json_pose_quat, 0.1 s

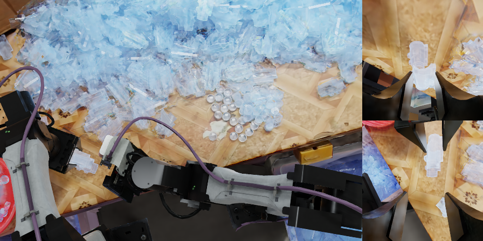R 158 136 93, 41 79 -46, 80 -55 -22, 56. L 223 217 62, 2 0 -100, 80 -60 2, 32. Camera 61 4 1058, 17 -5 -98, -28 -96 0
{"right": {"position": [0.158, 0.136, 0.093], "rotation": [0.322, -0.781, -0.347, -0.408], "gripper": 0.056}, "left": {"position": [0.223, 0.217, 0.062], "rotation": [0.003, 0.895, 0.446, 0.012], "gripper": 0.032}}

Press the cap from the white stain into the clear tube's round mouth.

{"right": {"position": [0.171, 0.149, 0.078], "rotation": [0.252, -0.758, -0.374, -0.472]}, "left": {"position": [0.217, 0.218, 0.061], "rotation": [-0.006, 0.893, 0.450, 0.001], "gripper": 0.024}}
